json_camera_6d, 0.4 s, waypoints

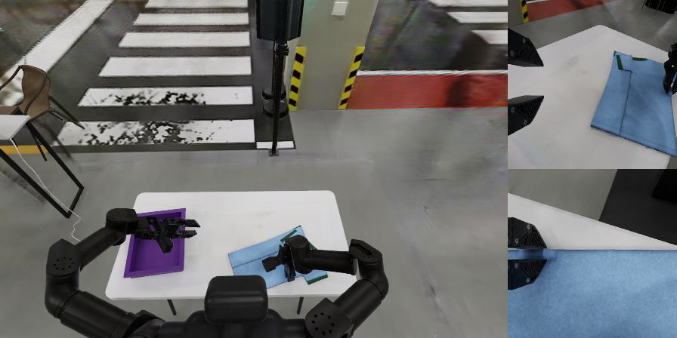R 169 522 1259, 5 76 64, -34 -59 73, 12. L -265 274 1198, 71 18 69, -45 85 25, 35. Camera 1313, 0 -65 -76
{"right": {"position": [0.169, 0.522, 1.259], "rotation": [-0.939, 0.255, -0.231, -0.340, -0.592, 0.730], "gripper": 0.012}, "left": {"position": [-0.265, 0.274, 1.198], "rotation": [0.542, 0.488, -0.684, -0.455, 0.855, 0.250], "gripper": 0.035}}

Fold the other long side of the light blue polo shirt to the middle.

{"right": {"position": [0.170, 0.517, 1.253], "rotation": [-0.939, 0.256, -0.230, -0.340, -0.592, 0.731], "gripper": 0.000}, "left": {"position": [-0.265, 0.274, 1.198], "rotation": [0.541, 0.488, -0.685, -0.455, 0.855, 0.249], "gripper": 0.036}}
